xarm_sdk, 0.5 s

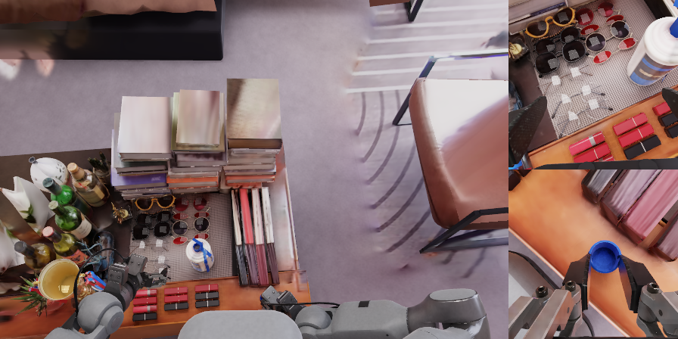R 257 -59 43, 35 35 -87, 71 -71 0, 28. L 331 284 198, 55 -15 -82, -26 -97 0, 100. Camera 40 -12 1480, 42 -1 -91, 0 -100 1
right.set_servo_cartesian([256.8, -58.8, 42.9, 179.9, -29.9, 45.1])
right.set_gripper_position(236)
left.set_servo_cartesian([331.3, 283.7, 197.6, 179.7, -34.9, -14.9])
left.set_gripper_position(850)

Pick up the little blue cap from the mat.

right.set_servo_cartesian([265.0, -55.6, 87.6, 193.5, -30.7, 36.5])
right.set_gripper_position(0)
left.set_servo_cartesian([332.2, 270.3, 200.9, 178.4, -38.5, -16.2])
left.set_gripper_position(811)
